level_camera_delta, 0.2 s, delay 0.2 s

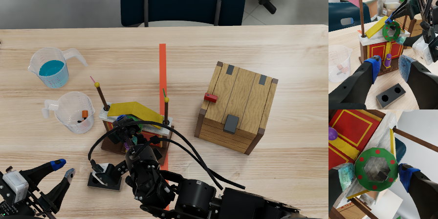R -77 714 291, -29 52 81, -46 -81 35, 56. L -193 681 193, 67 9 73, 74 -9 -67, 24. Camera 865, 0 90 43, 100 0 0

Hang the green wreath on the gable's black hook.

R502502501501500500513 L500500500500500500501
